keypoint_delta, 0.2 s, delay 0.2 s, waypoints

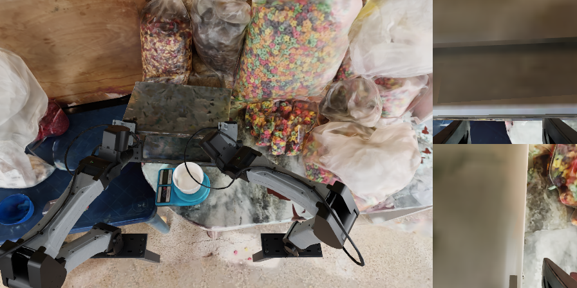R 48 764 406, -1 70 72, 100 -1 2, 55. L -276 767 408, -2 71 71, 100 7 -4, 55. Camera 943, 2 88 47, 100 -2 0

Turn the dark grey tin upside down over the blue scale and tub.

R505487507499528469508526469 L499486505507520475497528469
